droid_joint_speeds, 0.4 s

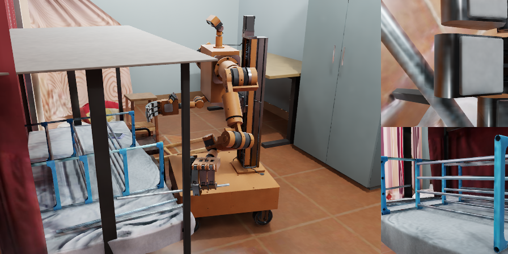R joints 54 -69 -85 -94 19 -27 90, 321 -323 216, -5 99 12, -59 -12 80, 114, tips -130 -31 146, -225 -161 109, -204 -194 105, -174 -219 94. L joints -89 -49 -24 104 63 -131 70, 279 609 68, 7 1 -100, -38 92 -1, 0, tips -139 69 118, -121 91 112, -67 84 91, -45 108 83. Torso joints 358. Base. Camera 581 2130 964, -17 -92 -34, -98 18 0

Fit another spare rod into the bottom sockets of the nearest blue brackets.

[0.00, 0.00, 0.00, 0.00, 0.00, 0.00, 0.00, 0.00, 0.000, 0.000, 0.000, 0.000, 0.000, 0.000, 0.000, 0.000, 0.000, 0.000, 0.000, 0.000, 0.05, 0.00, -0.08, 0.00, 0.05, 0.05, 0.05, 1.00, 0.000, 0.000, 0.000, 0.000, 0.000, 0.000, 0.000, 0.000, 0.000, 0.000, 0.000, 0.000, 0.000, 0.000, 0.000, 0.000]
